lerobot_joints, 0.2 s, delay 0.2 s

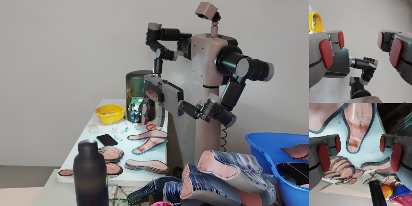R joints 5 103 -8 -83 -98 -66 64, 377 10 134, 20 29 -93, -56 82 13, 94. L joints -103 -105 71 -117 -80 95 -46, 425 81 401, 30 -95 13, 12 17 98, 82. Camera 945 1617 889, -32 -88 -34, -94 34 0
{"right_j1.pos": 5.4, "right_j2.pos": 102.7, "right_j3.pos": -8.2, "right_j4.pos": -82.6, "right_j5.pos": -98.1, "right_j6.pos": -66.0, "right_j7.pos": 64.1, "right_grip.pos": 89, "left_j1.pos": -103.1, "left_j2.pos": -105.5, "left_j3.pos": 71.0, "left_j4.pos": -117.2, "left_j5.pos": -80.2, "left_j6.pos": 95.0, "left_j7.pos": -45.5, "left_grip.pos": 78}

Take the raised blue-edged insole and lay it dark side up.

{"right_j1.pos": -1.7, "right_j2.pos": 116.4, "right_j3.pos": -16.4, "right_j4.pos": -71.3, "right_j5.pos": -104.8, "right_j6.pos": -66.9, "right_j7.pos": 65.7, "right_grip.pos": 89, "left_j1.pos": -103.1, "left_j2.pos": -105.5, "left_j3.pos": 71.0, "left_j4.pos": -117.2, "left_j5.pos": -80.2, "left_j6.pos": 95.0, "left_j7.pos": -45.5, "left_grip.pos": 80}
